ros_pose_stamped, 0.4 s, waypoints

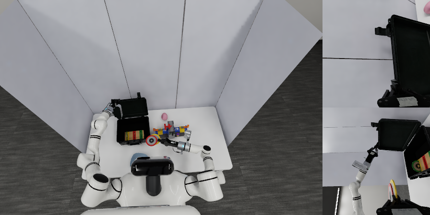R 336 -27 283, 29 96 0, 1 0 -100, 3. L 652 291 332, 87 -14 -47, -48 -5 -88, 11. Camera -125 -44 1376, 56 -1 -83, -4 -100 -2
right_pose: {position: {x: 0.3363, y: -0.0268, z: 0.2829}, orientation: {x: -0.699, y: 0.101, z: -0.105, w: 0.700}}
right_gripper: {position: 0.0030}
left_pose: {position: {x: 0.6521, y: 0.2906, z: 0.3323}, orientation: {x: -0.595, y: 0.616, z: -0.412, w: 0.311}}
left_gripper: {position: 0.0113}

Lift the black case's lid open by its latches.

right_pose: {position: {x: 0.3363, y: -0.0268, z: 0.2830}, orientation: {x: -0.699, y: 0.100, z: -0.105, w: 0.700}}
right_gripper: {position: 0.0000}
left_pose: {position: {x: 0.6672, y: 0.2940, z: 0.3219}, orientation: {x: -0.603, y: 0.619, z: -0.403, w: 0.302}}
left_gripper: {position: 0.0000}
